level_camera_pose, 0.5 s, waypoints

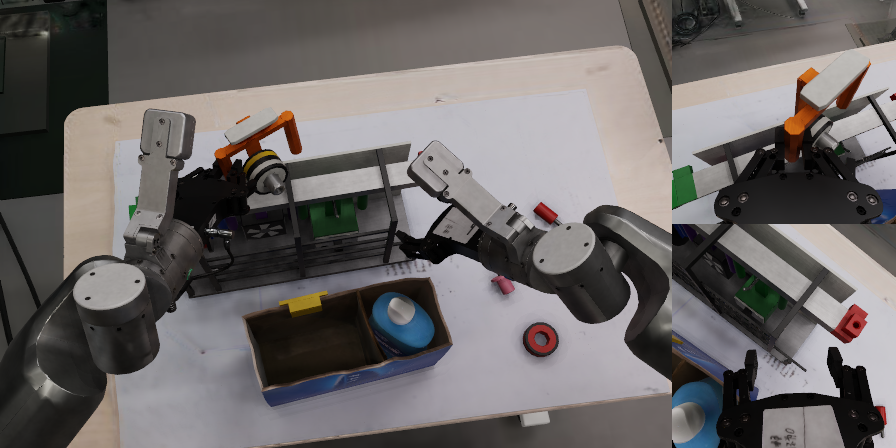R 109 803 313, -46 73 51, 65 -11 75, 63. L -124 734 344, 24 53 81, 97 -14 -19, 14. Camera 1030, 0 93 36, 100 0 0
R527701328454573551565489575063 L469684336524553581597486481014

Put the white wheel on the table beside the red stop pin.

R493695330445528579582496558064 L469684336524553581597486481000
